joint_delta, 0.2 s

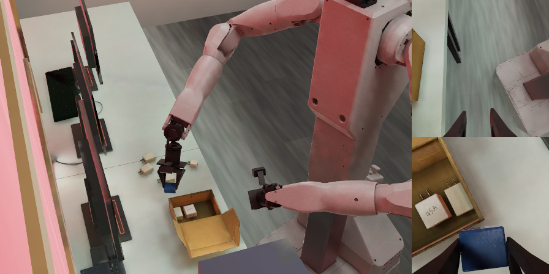R joints -24 -55 53 82 -40 -35 19, 572 -328 100, 36 30 -89, 63 -77 0, 46. L joints 39 36 -80 -92 9 12 53, 387 -53 132, -28 -60 -75, -91 41 1, 23. Torso joints -144. Base. Head -44 60. Camera 1360 851 1548, -48 -59 -65, -78 63 0

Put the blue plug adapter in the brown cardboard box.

R485500524511533505527494 L500500500500500500500501 B500500500
